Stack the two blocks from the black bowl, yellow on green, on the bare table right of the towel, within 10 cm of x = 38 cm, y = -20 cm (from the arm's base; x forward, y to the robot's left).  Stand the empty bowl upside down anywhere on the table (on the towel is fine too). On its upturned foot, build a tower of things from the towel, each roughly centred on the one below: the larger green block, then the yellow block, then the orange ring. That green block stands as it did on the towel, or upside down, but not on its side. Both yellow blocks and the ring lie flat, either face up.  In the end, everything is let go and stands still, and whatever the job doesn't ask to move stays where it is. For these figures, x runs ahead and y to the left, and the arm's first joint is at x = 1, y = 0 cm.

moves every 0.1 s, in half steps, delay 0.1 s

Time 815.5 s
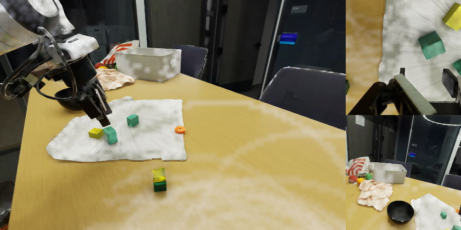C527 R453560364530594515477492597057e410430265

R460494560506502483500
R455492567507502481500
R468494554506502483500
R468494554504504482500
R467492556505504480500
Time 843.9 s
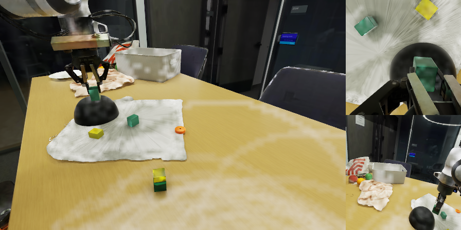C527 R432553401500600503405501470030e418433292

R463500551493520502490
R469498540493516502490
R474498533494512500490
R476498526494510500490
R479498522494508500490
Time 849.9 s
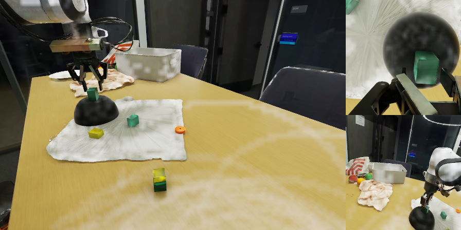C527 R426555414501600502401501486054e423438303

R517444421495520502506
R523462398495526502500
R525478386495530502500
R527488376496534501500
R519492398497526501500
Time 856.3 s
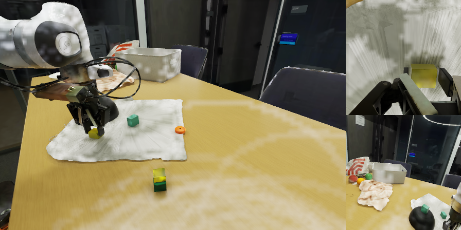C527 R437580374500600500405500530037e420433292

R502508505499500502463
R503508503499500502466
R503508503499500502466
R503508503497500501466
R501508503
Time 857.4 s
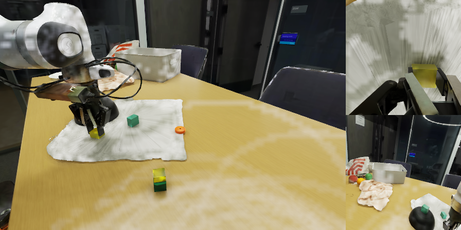C527 R438580375500600501405500530035e420433291

R496450499
R497416497
R493384495
R491356497499496502490
R486338497499492502490
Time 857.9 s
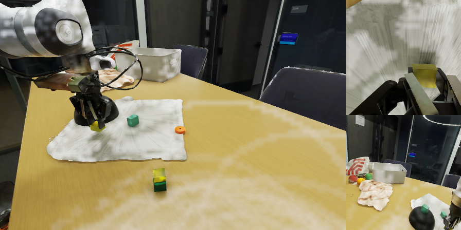C527 R440570377500600500405501532035e416432287

R474344519501484503490
R464358542501476503490
R452402564501470504490
R447444577497466508490
R449476579495466509490
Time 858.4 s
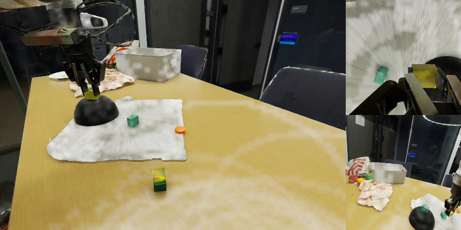C527 R436547385503600502402503521035e410430280

R452494587493464508490
R457502591494464506490
R462502584494466506490
R465500575494468504490
R469498563494472504490
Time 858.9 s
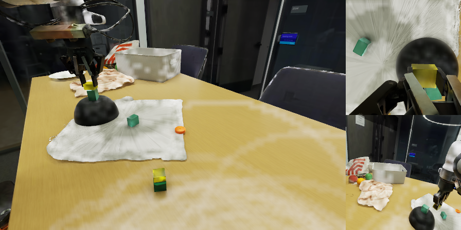C527 R430547400501600502400501504035e415432289

R471496553495476502490
R473492539495478502490
R476494532495482502490
R479494524495482502490
R480494521495484502490
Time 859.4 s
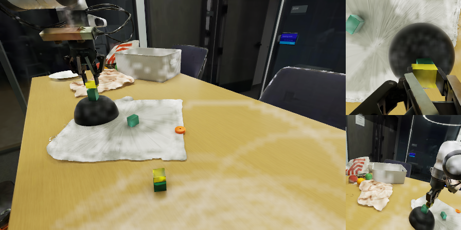C527 R428549408500600502400500495035e419435297

R481494519495484502490
R481494517496486501490
R481496512496488501490
R482498509496488501490
R483496505496490501490
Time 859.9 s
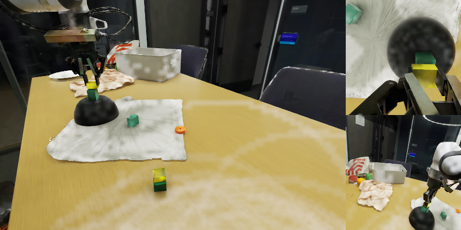C527 R427551411500600502400500492035e420437300

R487492502496492501490
R487488502496492501490
R487486500497492501490
R486486497497492501490
R486486497496492501490
R486486497496492501490
R486486497496492501490
R486486497497494503490
R486486497497494503490
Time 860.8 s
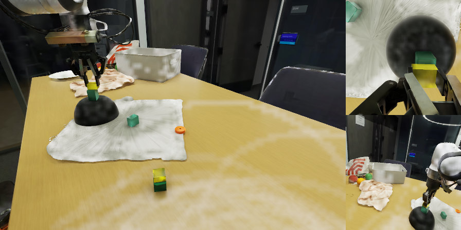C527 R427551412501600501400501490035e421437301

R488488498497494501490
R488490498497494501490
R488490498497494501490
R489490496497494501490
R491490497497494501490
R491490497497494501490
R491490497497494501490
R491490497497496501490
R491490497
R492490497
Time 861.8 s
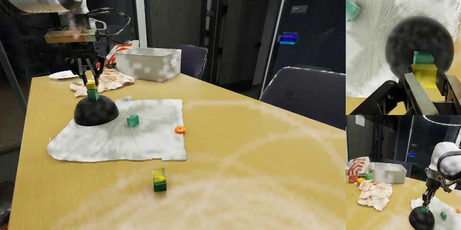C527 R426551412501600500401501489035e421437301

R494492498
R494492498
R494492498
R494492498
R494492498
R494494498
R494496498
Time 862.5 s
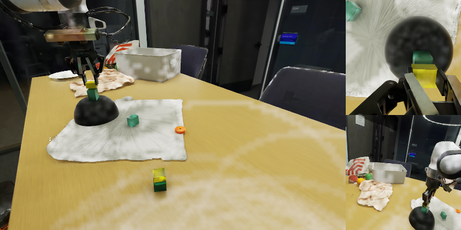C527 R425550412501600500401501488035e421437301

R496498499
R497504497
R497508497
R497512497
R497516497
R497516497
R496514499
R498512499
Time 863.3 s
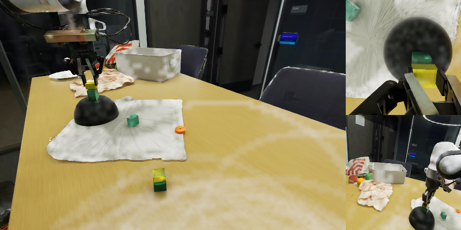C527 R425551412500600499401500488035e421437302

R498508499
R498508499
R498508499
R498508499
R500508500
R500508500502500501522
R500508500502500501522
R500508500502500501522
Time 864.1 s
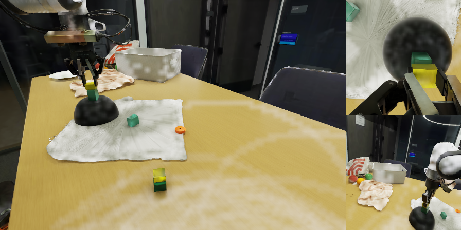C527 R425551411500600499401500488043e421437302

R500506500502500501515
R500504500502500501505
hold
hold
hold
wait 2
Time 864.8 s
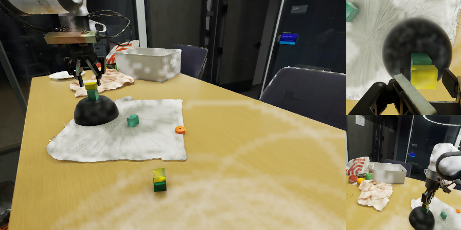C527 R425552412500600499401500488057e421438302

hold
hold
R501490498
R503482499
R508460496
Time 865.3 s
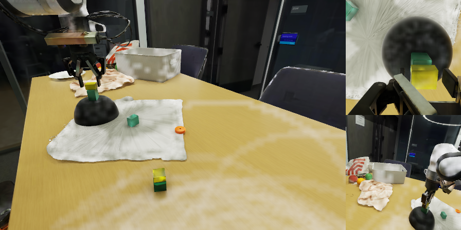C527 R425552412500600499401500488057e421437302

R513438494
R538442484
R561452471
R572468464
R581488456
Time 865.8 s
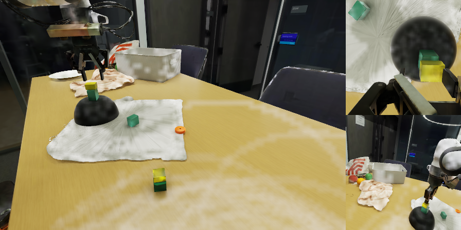C527 R432546411501600502401501487057e420436299

R581502452
R579508449
R557504459
R558504461
R562504462
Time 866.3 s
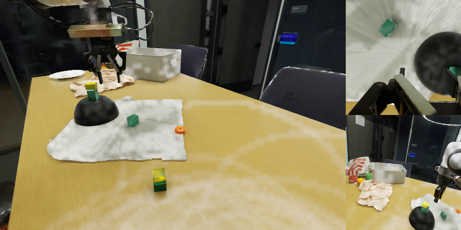C527 R448548404501600499401501488057e423435297

R573506462
R560504468
R563504467
R564506468
R571508466
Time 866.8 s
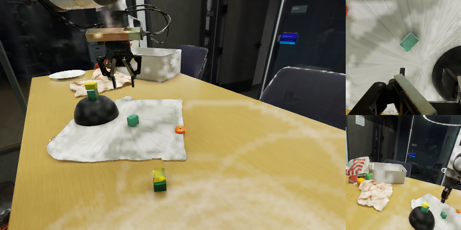C527 R462550399501600499401501487057e425435296

R559506472
R561506473
R564510474
R573512473
R559512478
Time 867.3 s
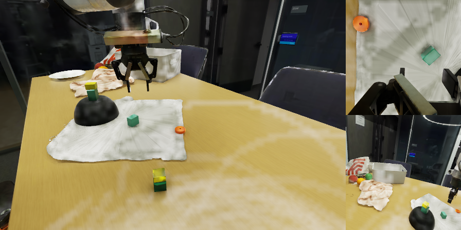C527 R475552392501600499401501487057e427436295

R562516480
R566518481
R578518479
R564514487
R568518488
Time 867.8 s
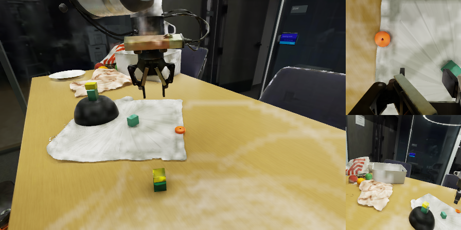C527 R489555386501600499401501488057e431437295

R571520491
R575524491
R570534493
R560538498
R545540503
